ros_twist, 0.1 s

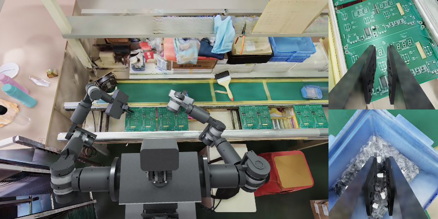R 505 -161 147, 35 -18 -92, -46 -89 0, 9. L 404 179 172, -17 -59 -79, -94 32 -4, 10. Camera -28 -3 1302, 37 -3 -93, -2 -100 2

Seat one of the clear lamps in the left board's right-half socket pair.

right_twist: {linear: {x: 0.001, y: 0.002, z: 0.032}, angular: {x: 0.00, y: 0.00, z: 0.02}}
right_gripper: {position: 0.007}
left_twist: {linear: {x: 0.000, y: 0.000, z: 0.000}, angular: {x: 0.00, y: 0.00, z: 0.00}}
left_gripper: {position: 0.010}
